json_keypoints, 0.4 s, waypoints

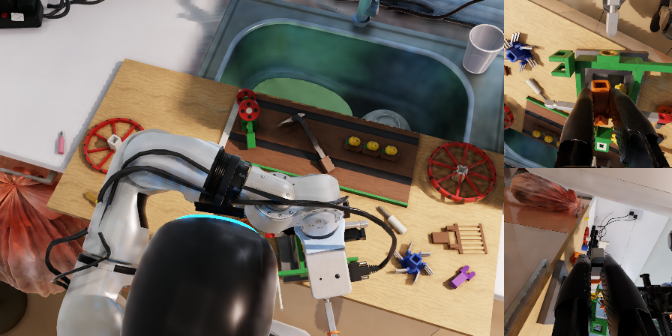R 68 -138 89, 25 95 -16, -4 18 98, 9. L 191 -107 126, 5 -17 -98, -26 95 -18, 14. Camera -90 -50 860, 47 8 -88, 16 -99 0
{"right": {"points": [37.8, -252.4, 108.6, 68.5, -140.4, 75.0, 67.3, -135.3, 103.4]}, "left": {"points": [184.2, -85.7, 244.0, 186.3, -90.2, 122.9, 195.2, -122.9, 129.1]}}

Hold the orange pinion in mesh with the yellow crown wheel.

{"right": {"points": [37.6, -252.3, 108.5, 68.2, -139.5, 79.4, 67.4, -136.0, 99.1]}, "left": {"points": [182.9, -84.7, 233.2, 185.6, -96.4, 113.4, 190.8, -115.3, 117.0]}}
